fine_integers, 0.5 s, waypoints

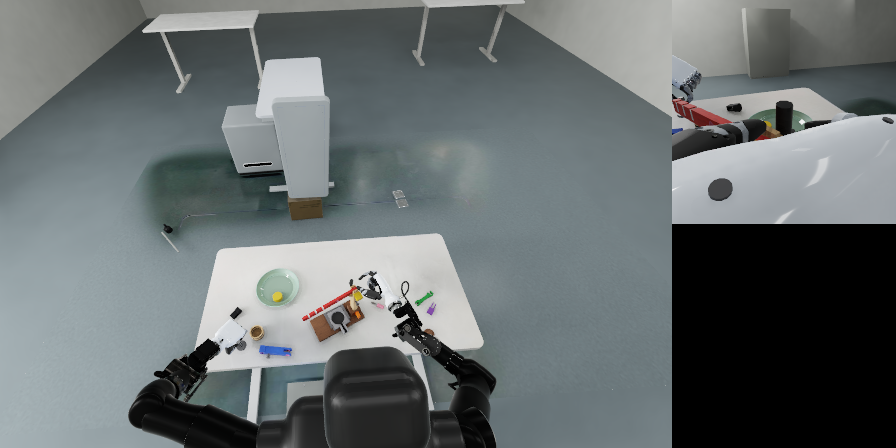R 504 -62 233, 34 94 -1, 94 -34 1, 28, tips -26 117 186, -32 169 206, -38 125 157, -59 130 148, -79 136 140. L 361 423 73, 0 0 -100, 87 -50 0, 13, tips 10 121 196, 12 169 202, 23 127 151, 45 133 146, 66 138 140. Camera -45 34 1238, 65 -2 -76, -5 -100 -2
50356,-6156,23289,-14689,-10395,-14583,2785,-2642,11663,18554,-3212,16877,20643,-3822,12479,15704,-5860,13026,14820,-7892,13643,14033,36084,42334,7284,-27193,-15700,17,1304,982,12088,19583,1236,16901,20211,2292,12720,15079,4460,13295,14558,6595,13762,14018

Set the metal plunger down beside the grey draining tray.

50359,-6151,23273,-14694,-10405,-14567,3240,-2635,11726,18520,-3217,16787,20629,-3822,12479,15704,-5860,13026,14820,-7889,13641,14026,36296,42395,9656,-27262,-15764,-118,0,982,12074,19585,1236,16908,20212,2292,12720,15079,4460,13295,14558,6595,13762,14018
